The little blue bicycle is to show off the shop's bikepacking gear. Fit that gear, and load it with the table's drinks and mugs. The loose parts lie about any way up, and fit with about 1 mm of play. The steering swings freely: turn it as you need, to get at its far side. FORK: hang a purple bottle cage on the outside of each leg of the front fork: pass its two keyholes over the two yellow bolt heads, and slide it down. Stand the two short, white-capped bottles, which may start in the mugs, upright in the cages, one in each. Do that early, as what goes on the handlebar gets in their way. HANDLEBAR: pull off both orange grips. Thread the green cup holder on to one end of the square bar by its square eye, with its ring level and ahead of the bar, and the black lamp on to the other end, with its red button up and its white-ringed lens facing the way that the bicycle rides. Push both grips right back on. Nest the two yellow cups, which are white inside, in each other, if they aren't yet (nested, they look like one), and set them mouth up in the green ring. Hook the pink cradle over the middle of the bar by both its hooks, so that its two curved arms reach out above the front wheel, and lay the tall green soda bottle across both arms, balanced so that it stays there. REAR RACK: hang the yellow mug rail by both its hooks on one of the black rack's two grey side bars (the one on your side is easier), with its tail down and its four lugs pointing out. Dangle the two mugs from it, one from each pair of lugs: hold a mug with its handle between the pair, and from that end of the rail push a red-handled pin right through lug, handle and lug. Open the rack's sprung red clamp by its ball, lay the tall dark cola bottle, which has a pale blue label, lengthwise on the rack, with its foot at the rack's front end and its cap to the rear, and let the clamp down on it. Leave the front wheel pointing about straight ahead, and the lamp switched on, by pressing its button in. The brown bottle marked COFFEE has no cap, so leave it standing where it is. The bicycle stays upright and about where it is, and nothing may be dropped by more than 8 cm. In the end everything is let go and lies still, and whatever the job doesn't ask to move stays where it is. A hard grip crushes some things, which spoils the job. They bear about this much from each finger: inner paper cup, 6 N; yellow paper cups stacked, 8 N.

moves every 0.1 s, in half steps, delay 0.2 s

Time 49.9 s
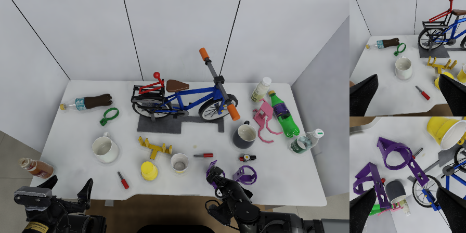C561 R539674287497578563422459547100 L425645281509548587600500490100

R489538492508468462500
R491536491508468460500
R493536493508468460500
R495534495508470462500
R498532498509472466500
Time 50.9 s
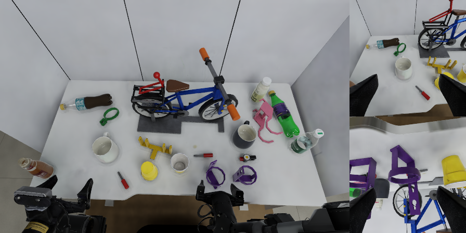C561 R536687284505573568401494513100 L425645281509548587600500490100

R505516517503498493500
R507516517503498493500
R506510513503498495500
R505506507
R507504505
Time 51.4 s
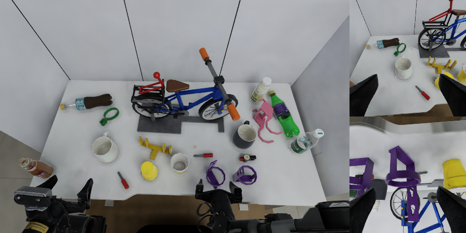C561 R535690286505572569401497510100 L425645281509548587600500490100

R507504505
R507504505
R505504505
R505502503
R503502504
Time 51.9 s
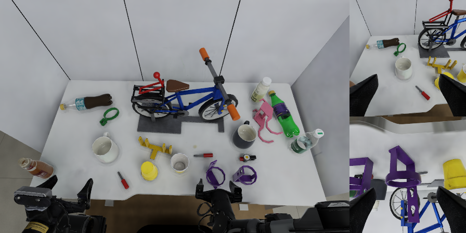C561 R536690286505572569401497510100 L425645281509548587600500490100

R502500502
hold
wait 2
R506508509
R509514517500502498500
R510520523
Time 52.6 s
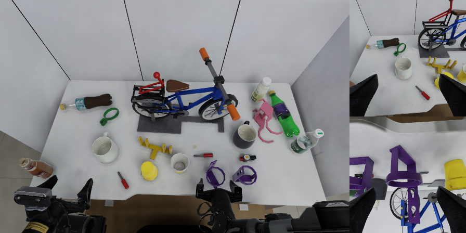C561 R536691287506571570401498510100 L425645281509548587600500490100

R506522525
R502524524
R499522520
R499518516
R498512512
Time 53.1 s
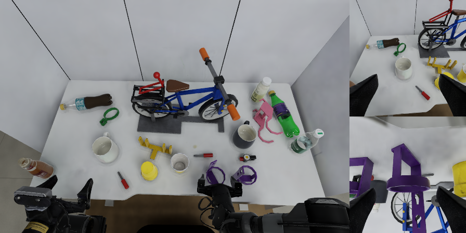C561 R538695292507571570401499511100 L425645281509548587600500490100

R498510510
R500510510
R500512510
R500514512
R499510508
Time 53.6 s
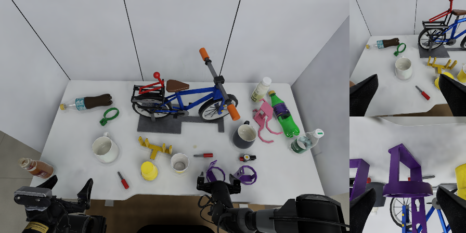C561 R538698295507571570401499511100 L425645281509548587600500490100

R499504504
hold
hold
hold
hold
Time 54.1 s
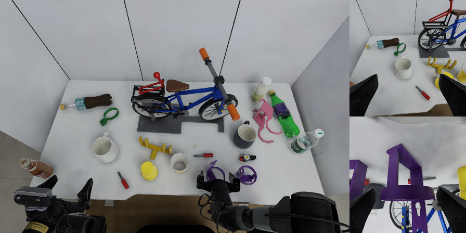C561 R538699296507571570401499511100 L425645281509548587600500490100

hold
R500500500500500500460
R500500500500500500460
R500500500500500500474
R500500500500500500487
R500500500500500500487
R500500500500502500487
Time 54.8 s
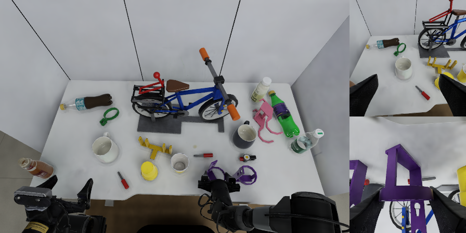C561 R538699296507571570401499511072 L425645281509548587600500490100

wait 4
R500486500
R500470500
R498452502
R495436505
R475432522500502510490
R460434539499506516490
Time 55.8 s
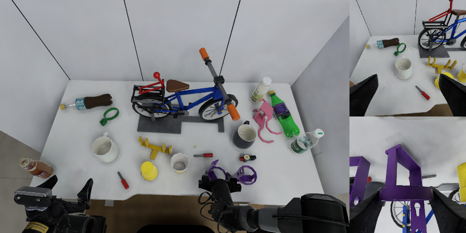C561 R538694296507572569401499511072 L425645281509548587600500490100

R463444560499508520490
R469454574501508518490
R478466568502506516490
R491468572504506512490
R502472579505506507490
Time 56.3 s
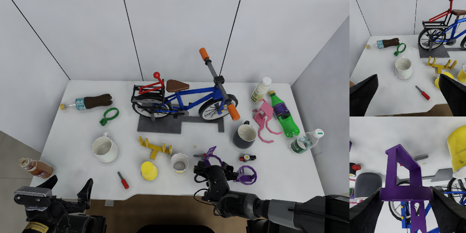C561 R533685307505574567403489519072 L425645281509548587600500490100

R507472582507504505490
R513474583509502505490
R519474584510502502490
R524472585510502500490
R511476559508498501490
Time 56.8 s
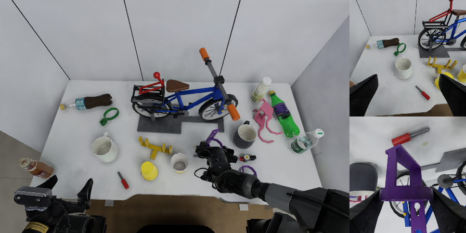C561 R537681322507572569405485526072 L425645281509548587600500490100

R521486555506498497490
R534494559505498493490
R538496561505498491490
R541504552502498490490
R541512544498496488490
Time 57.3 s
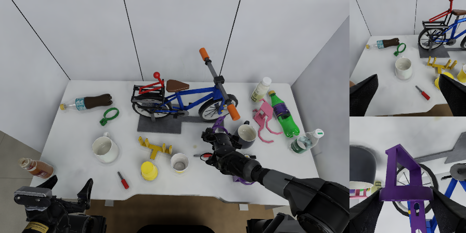C561 R543681333511571570405487528072 L425645281509548587600500490100

R529508532498496490490
R524508527496496490490
R520508523496496490490
R513504520499496492490
R506500523
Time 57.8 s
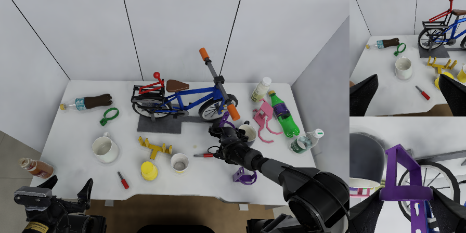C561 R552685340517572567404495529072 L425645281509548587600500490100

R498496529502496498490
R496492529
R496490523
R493490521
R491490522
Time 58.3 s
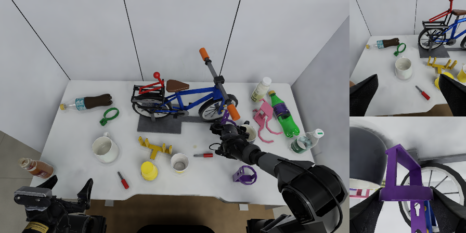C561 R554687343519573566404499529072 L425645281509548587600500490100

R490490524
R490488524
R491488518
R494490513
R495490509
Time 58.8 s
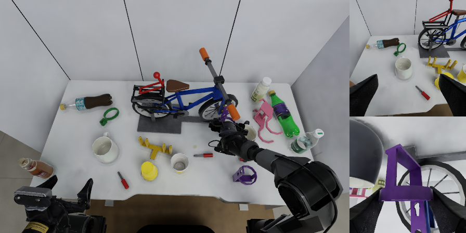C561 R553687346519573566404500528072 L425645281509548587600500490100

R495490507
R493488507
R493488507
R495490507
R497494505
R498494502
R500496500
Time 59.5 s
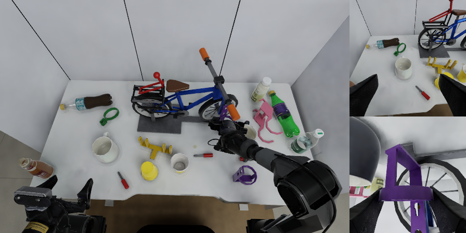C561 R553687347518572567404499528072 L425645281509548587600500490100

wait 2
R501498504
R499498508
R498496512
R498498512
R499504506
R500508502
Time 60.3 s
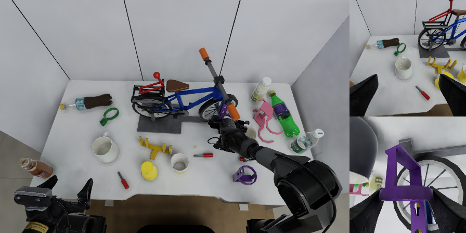C561 R552685349518571568404498527072 L425645281509548587600500490100

R500510500
R500510500
R500510500
R500508500
R500504500
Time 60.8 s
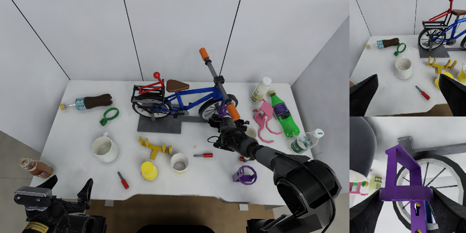C561 R552685350518572567404498527072 L425645281509548587600500490100

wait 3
R500500502
R499502504
R499502504
R497500507
R497500507
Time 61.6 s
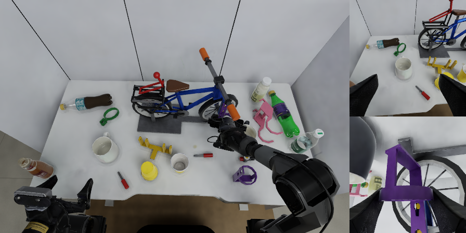C561 R552686350518572567404499527072 L425645281509548587600500490100

R497498507
R499500506
R499500506
R501500504
hold
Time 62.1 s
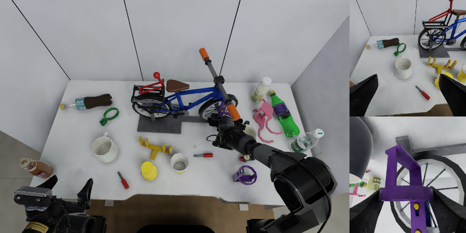C561 R552686351518572567404498527072 L425645281509548587600500490100

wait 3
R500502500500498500490
R500504500
R500506500
R500508500
R500512500
R500512498
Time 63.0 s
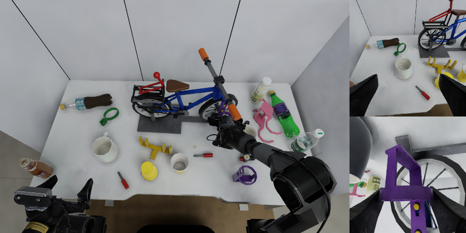C561 R552686352518572567404498527072 L425645281509548587600500490100

R500514498
R499514496
R499514496
R499516496
R499518496
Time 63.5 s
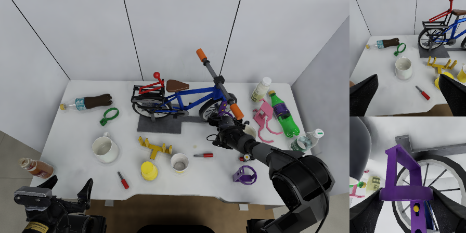C561 R552687352518571568404499527072 L425645281509548587600500490100

R499518494
R499518494
R500500500500500500490
hold
hold
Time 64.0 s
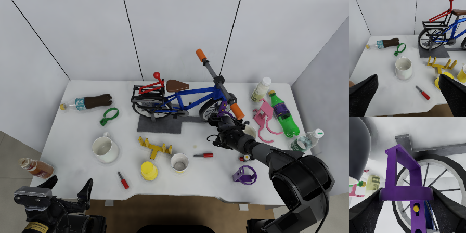C561 R552687352518571568404499526072 L425645281509548587600500490100

hold
R500500500
R502498502
R502498502500498500490
hold
R504498501500496500490
hold
R504498501500494500490
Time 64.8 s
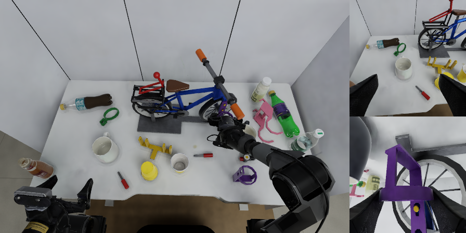C561 R552687353517571568403499526072 L425645281509548587600500490100

hold
hold
R504498499500494500490
hold
R504498499
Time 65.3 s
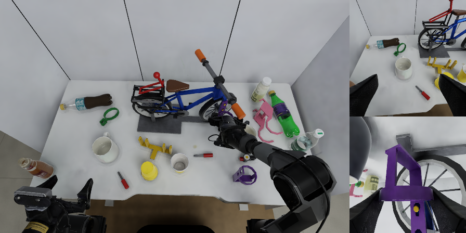C561 R552687353516571568403499524072 L425645281509548587600500490100

R502498498500496500490
R502498498500494500490
hold
hold
R502496500500496500490
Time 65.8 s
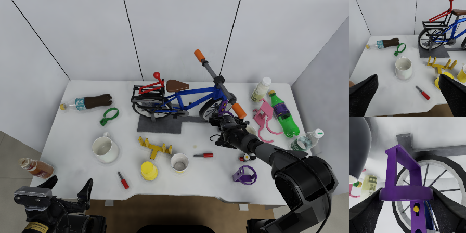C561 R553687353513572568402498520072 L425645281509548587600500490100

hold
hold
hold
hold
hold
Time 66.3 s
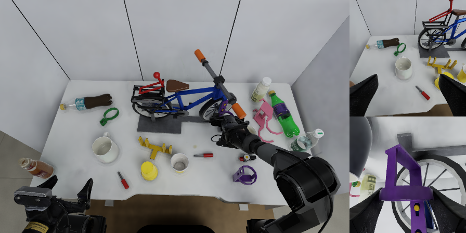C561 R553687353512572569402498519072 L425645281509548587600500490100

R498502500
R498504500
R496504501500498500490
R496504501500496500490
R496506501
R498508500
R498508500
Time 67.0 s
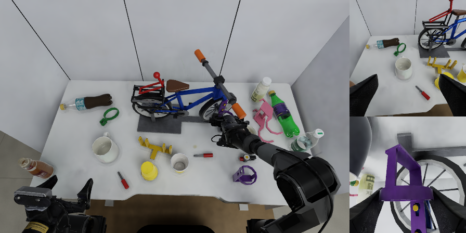C561 R553687353511571569401499516072 L425645281509548587600500490100

R498510500
R498512498
R498514500
R498516500
R498516500
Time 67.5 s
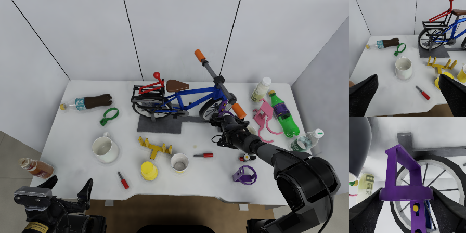C561 R553687353511571570401499516072 L425645281509548587600500490100

R498518500
R498520500
R498522498
R498524498
R498522498
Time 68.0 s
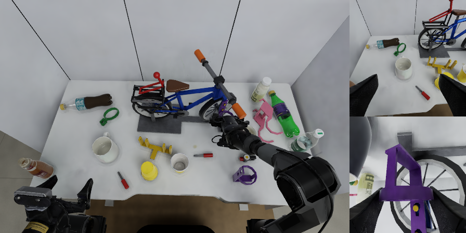C561 R553687353511570571401499516072 L425645281509548587600500490100

R498522498
R498524498
R498524498
R500500500500500500490
hold
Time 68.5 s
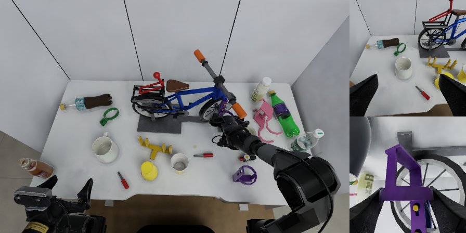C561 R553687353510570571401499516072 L425645281509548587600500490100

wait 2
R502502500
R504500501
R504500501500498500490
R504498501
R504498501498496500490
R504498501
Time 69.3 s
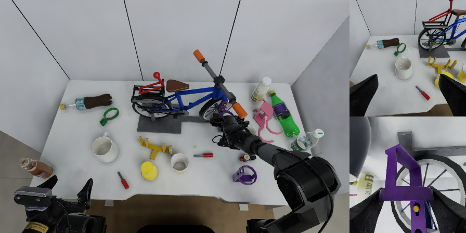C561 R553687354510570571401498515072 L425645281509548587600500490100

R502496502
R502494502500496500490
R502492502
R502492502
R502492502
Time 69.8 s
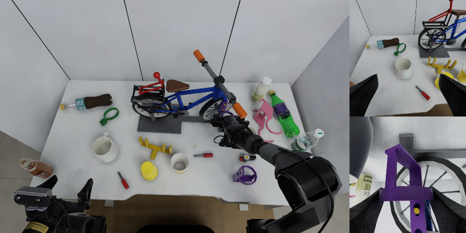C561 R554688354508571570401499512072 L425645281509548587600500490100

R502494502
R500496502
hold
hold
hold
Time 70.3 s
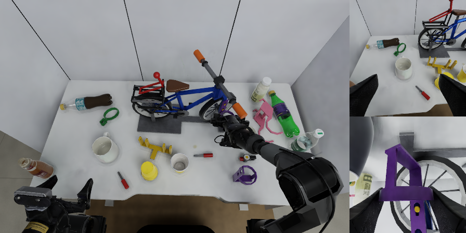C561 R554687354507571570401499512072 L425645281509548587600500490100

R498500500
hold
R498502500
R498504500
R498506500
R498508500
R498510500
R500512500
R500512500
R498514498
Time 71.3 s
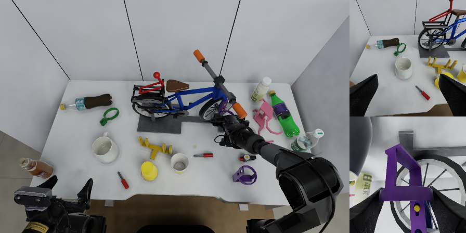C561 R554687354507570571401498512072 L425645281509548587600500490100

R498516498
R500518498
R498518498
R498520498
R500520498
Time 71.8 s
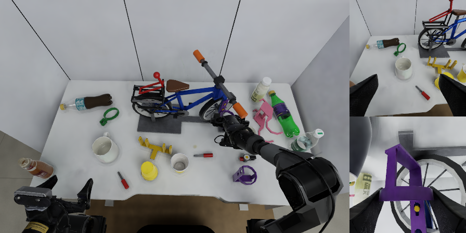C561 R554687354507570571401498512072 L425645281509548587600500490100

R500518498
R500516498
R500516498
R500516498
R500516498
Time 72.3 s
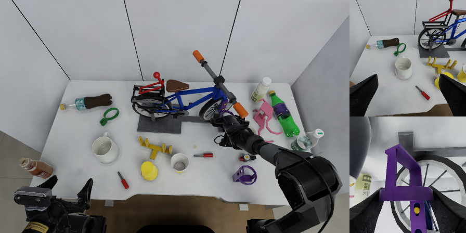C561 R553688354507570571401497512072 L425645281509548587600500490100

R500512498
R500506498
hold
hold
R502502500500498498524
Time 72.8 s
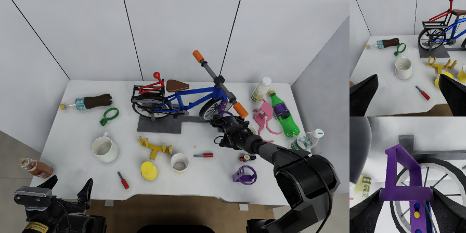C561 R553689354507571570401498512072 L425645281509548587600500490100

R502502500500498498524
R500502498500498500516
hold
hold
hold
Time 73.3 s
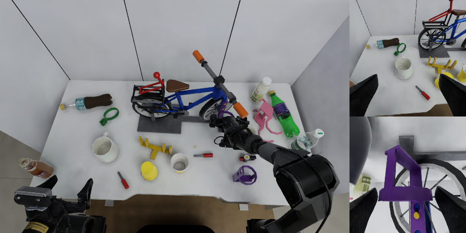C561 R553690354507571570401499511094 L425645281509548587600500490100

hold
R498490490500502500500
R497480480
R495468470
R496456464
R496456464502502502500
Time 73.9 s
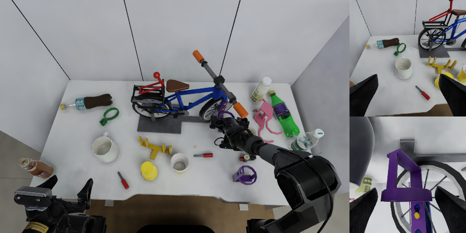C561 R553689351507571570401499511094 L425645281509548587600500490100

R498458464
R499472478
R500482488
R499490496
R500492498
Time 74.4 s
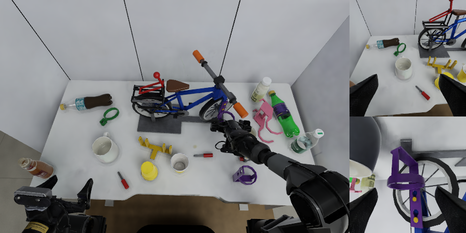C561 R553683346507571570401498512094 L425645281509548587600500490100

R500492498
R500492498
R500492498
R500494500
hold
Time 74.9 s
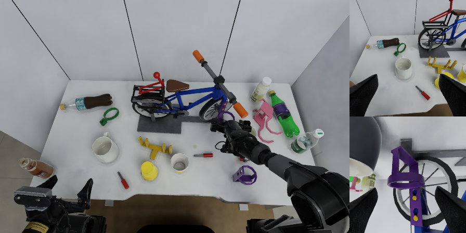C561 R553682345507571570401498512094 L425645281509548587600500490100

hold
hold
R510494496501506504500 L506502509496504503500
R519490493501512508500 L509506519490510504500
R533486491502520510500 L519512531485518506477
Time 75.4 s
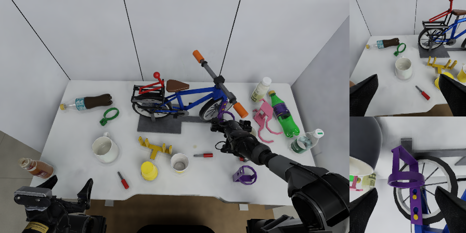C561 R553682345507571570401498513094 L425645281509548587600500490100

R541486490502526512500 L527514540481522507477
R549484488504530512500 L534520547479526509489
R550484486504532514500 L541524552478530512500
R552482486504532514500 L549528551478532514500
R554482485504534514500 L552530550478532514500
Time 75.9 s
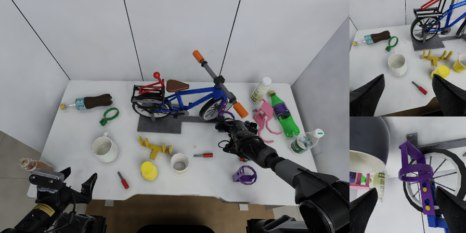C561 R558678343512570571404491525094 L430649288518561577597502476078

R554480483504534515500 L560532545478532512500
R556480481504536515500 L567534540477534510500
R557480477505536517500 L575538529477536508500
R559478475507538517500 L576540522479534507500
R542486483504528512500 L553526514486522504500
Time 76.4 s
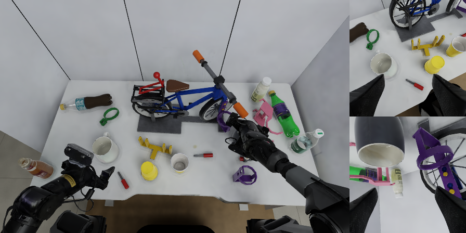C561 R569673340522569569414480547094 L443659297528578556587504452078

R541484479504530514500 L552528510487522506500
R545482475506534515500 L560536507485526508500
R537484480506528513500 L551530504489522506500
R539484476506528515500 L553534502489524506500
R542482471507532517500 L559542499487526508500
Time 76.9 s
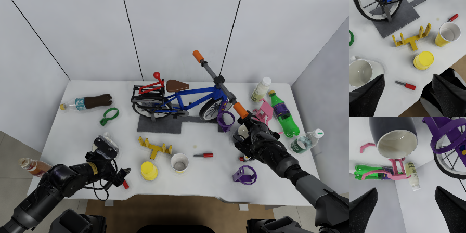C561 R578668336531568566428471563094 L454667299531586540577502436078

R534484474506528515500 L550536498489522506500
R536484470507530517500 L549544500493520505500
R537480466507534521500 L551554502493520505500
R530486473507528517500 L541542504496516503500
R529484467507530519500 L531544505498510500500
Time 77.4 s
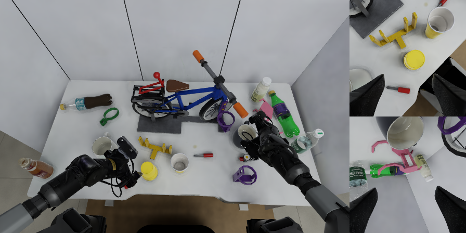C561 R584664330536569563445461574094 L463677299530591528566501425078

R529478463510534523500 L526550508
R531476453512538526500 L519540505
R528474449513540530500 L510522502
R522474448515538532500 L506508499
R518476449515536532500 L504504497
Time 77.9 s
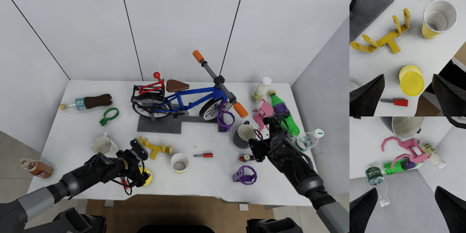C561 R590658322539570559469449580094 L468684301531592526563501423078

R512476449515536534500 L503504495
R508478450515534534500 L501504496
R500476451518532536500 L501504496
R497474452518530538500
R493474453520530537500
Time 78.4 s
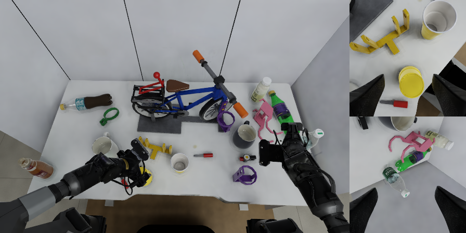C561 R592653311537573558501438578094 L468685301531592526563501422078

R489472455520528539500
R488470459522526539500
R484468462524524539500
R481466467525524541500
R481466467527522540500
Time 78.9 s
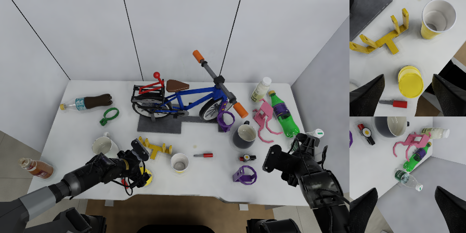C561 R590648300528574561531433567094 L468685300531592526563500422078

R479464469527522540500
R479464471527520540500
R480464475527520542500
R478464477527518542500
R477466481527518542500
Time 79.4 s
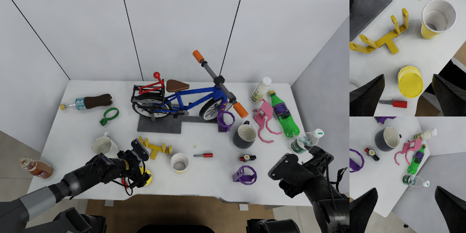C561 R586643292518569570558435550094 L468685300531592525563500422078

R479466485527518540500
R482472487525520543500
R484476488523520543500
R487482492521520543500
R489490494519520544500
